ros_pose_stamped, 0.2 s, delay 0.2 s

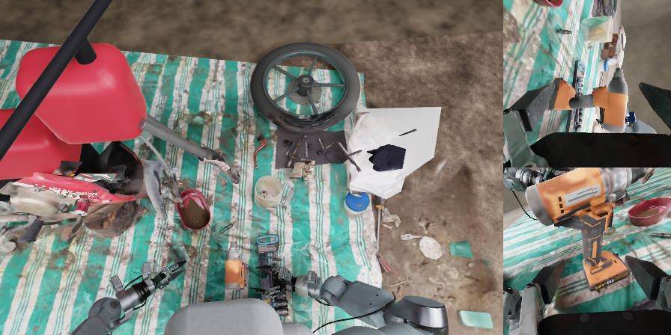R 278 -47 122, 27 92 -28, 92 -33 -22, 80. L 333 203 174, 50 -80 -32, 12 -30 95, 101. Camera 58 -44 1485, 44 -2 -90, -8 -100 -2
right_pose: {position: {x: 0.2778, y: -0.0471, z: 0.1215}, orientation: {x: -0.689, y: -0.405, z: -0.437, w: 0.413}}
right_gripper: {position: 0.0796}
left_pose: {position: {x: 0.3333, y: 0.2029, z: 0.1741}, orientation: {x: 0.787, y: 0.202, z: 0.178, w: 0.556}}
left_gripper: {position: 0.1014}

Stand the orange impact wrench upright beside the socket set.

right_pose: {position: {x: 0.2788, y: -0.0467, z: 0.1234}, orientation: {x: -0.689, y: -0.404, z: -0.438, w: 0.412}}
right_gripper: {position: 0.0799}
left_pose: {position: {x: 0.3332, y: 0.2027, z: 0.1740}, orientation: {x: 0.787, y: 0.202, z: 0.178, w: 0.556}}
